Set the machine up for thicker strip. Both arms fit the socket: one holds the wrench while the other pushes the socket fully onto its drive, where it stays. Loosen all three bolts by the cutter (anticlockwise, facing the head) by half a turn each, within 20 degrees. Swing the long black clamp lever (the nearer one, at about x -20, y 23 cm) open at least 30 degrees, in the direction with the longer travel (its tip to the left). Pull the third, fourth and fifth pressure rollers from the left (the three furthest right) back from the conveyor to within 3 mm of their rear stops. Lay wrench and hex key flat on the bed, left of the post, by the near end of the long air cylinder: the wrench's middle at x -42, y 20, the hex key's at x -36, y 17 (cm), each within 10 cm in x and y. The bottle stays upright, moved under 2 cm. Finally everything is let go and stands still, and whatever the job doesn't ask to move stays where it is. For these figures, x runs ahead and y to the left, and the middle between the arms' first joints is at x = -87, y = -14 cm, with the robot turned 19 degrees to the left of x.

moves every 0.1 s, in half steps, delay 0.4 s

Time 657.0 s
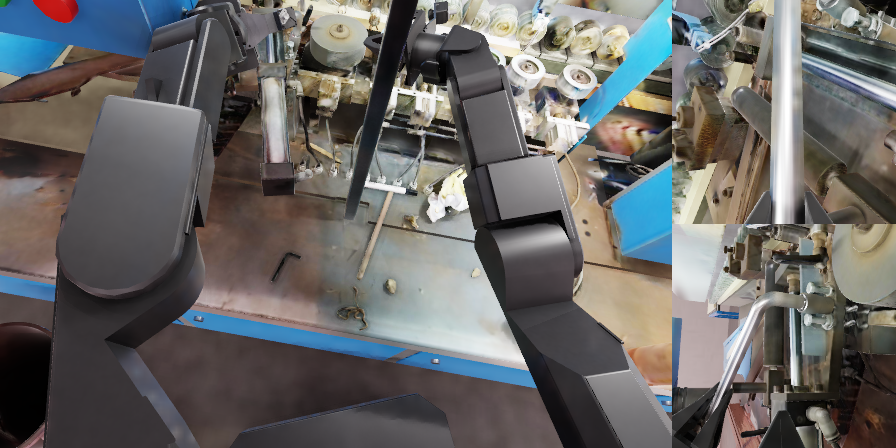C563 R524604392419528551535594503000e585605294 L469604390500554584533579449013e468566274

hold
hold
hold
hold
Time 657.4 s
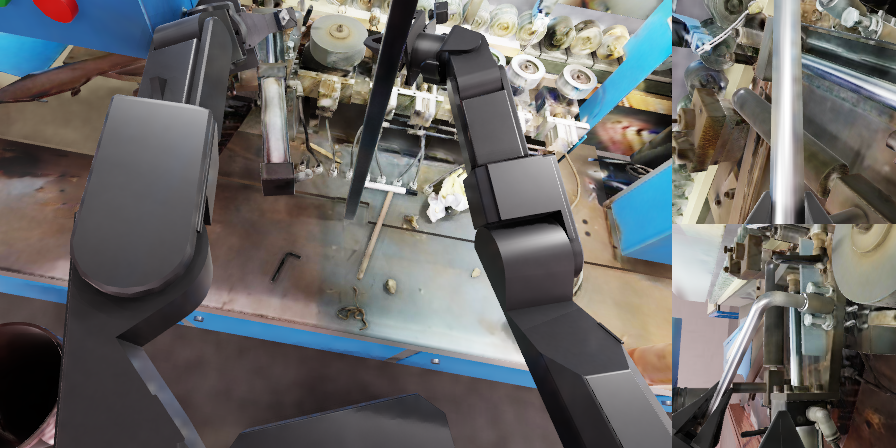C563 R524604392419528551535594503000e585605294 L469604391500554584532580449013e470566274

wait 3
L500500498498496498490
L502502498498494498490
L506502497499494494490
L509502495499494492490
L509504493499494492490
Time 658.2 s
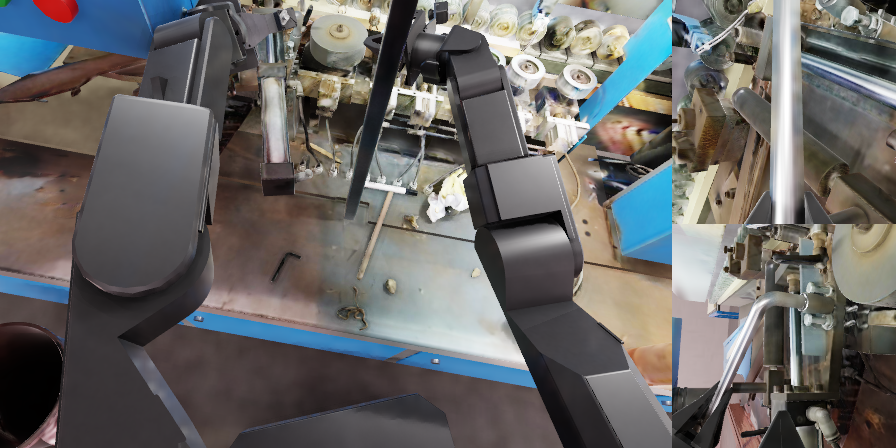C563 R524604392419528551535594503000e585605294 L469604391499554584531580449013e470566275

L513504493499494492490
L517504491501492492490
L519504488501490492490
L517504491501496492490
